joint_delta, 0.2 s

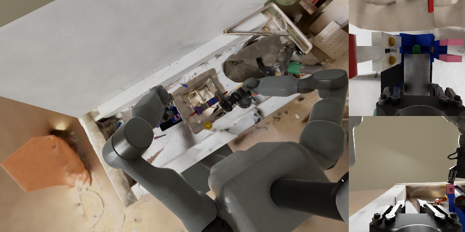R joints -14 25 -71 83 73 47 -69, 285 -105 176, -14 99 -1, 99 14 -5, 24. L joints 133 76 -59 -84 -66 27 43, 440 150 109, -16 3 -99, -99 4 16, 48. Camera 264 182 1069, 16 -9 -98, -52 -85 0

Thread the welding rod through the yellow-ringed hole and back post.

R342477678493469498459501 L500500500500500500500489
